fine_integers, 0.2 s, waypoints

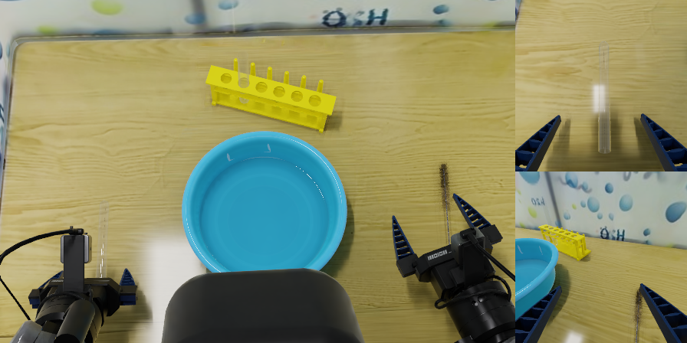R 339 -308 120, 92 28 -28, 30 -95 2, 101. L 278 234 47, 59 -1 -81, -1 -100 0, 101. Camera 30 -24 1295, 32 -2 -95, -5 -100 0
33935,-30783,11958,-23537,-3715,-17778,10100,27840,23379,4745,29808,-188,9722,10100

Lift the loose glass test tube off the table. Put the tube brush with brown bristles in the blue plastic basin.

33935,-30783,11957,-23537,-3715,-17778,10100,27498,23117,4667,29832,-444,9479,10100
